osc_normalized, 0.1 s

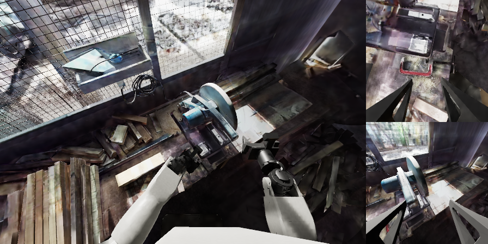R 452 -247 360, 94 1 -35, 0 -100 -1, 89. L 433 14 119, 38 -39 -84, -74 -67 -2, 59. Base. Camera 159 57 949, 54 1 -84, 0 -100 -1

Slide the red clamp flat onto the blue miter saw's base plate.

[0.000, 0.000, 0.000, 0.000, 0.000, 0.000, -0.98, 0.025, -0.028, -0.066, 0.025, 0.032, -0.041, -0.24, 0.000, 0.000, 0.000]
